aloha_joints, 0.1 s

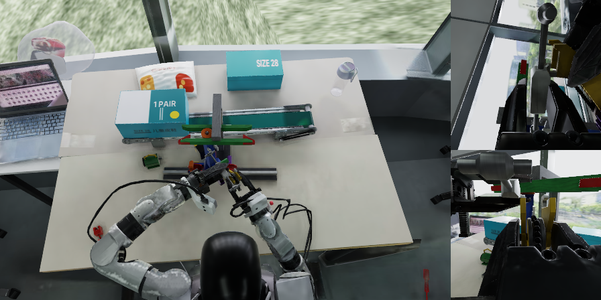R joints -21 -13 16 -48 22 32 -8, 296 -7 243, 82 51 25, 52 -85 0, 28. L joints -77 82 -56 -22 -13 -13 -6, 304 13 281, 51 -86 -1, -13 -6 -99, 15. Camera -30 8 1063, 45 0 -90, -3 -100 -2
[-1.335, 1.430, -0.986, -0.382, -0.229, -0.221, -0.100, 0.18, -0.374, -0.227, 0.278, -0.842, 0.385, 0.563, -0.143, 0.34]

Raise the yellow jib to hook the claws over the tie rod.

[-1.335, 1.429, -0.986, -0.382, -0.229, -0.221, -0.100, 0.00, -0.377, -0.224, 0.279, -0.839, 0.383, 0.549, -0.141, 0.28]
